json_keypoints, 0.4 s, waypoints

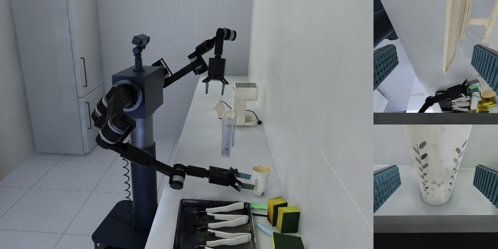R 717 -327 61, 95 24 -21, 24 -97 0, 83. L 456 123 349, -2 -26 -96, 100 -4 -1, 83. Base. Camera 753 -1740 852, -23 91 -34, 97 24 0
{"right": {"points": [602.8, -355.2, 86.3, 704.2, -277.0, 61.1, 729.0, -376.8, 61.1]}, "left": {"points": [459.2, 154.4, 464.9, 507.6, 120.8, 348.4, 405.0, 125.0, 349.9]}, "base": [0.0, 0.0, 0.000]}

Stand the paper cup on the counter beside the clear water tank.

{"right": {"points": [654.4, -342.2, 82.0, 755.7, -263.3, 56.7, 780.8, -364.7, 56.7]}, "left": {"points": [459.4, 154.5, 464.8, 508.6, 120.9, 348.4, 404.4, 125.0, 349.8]}}
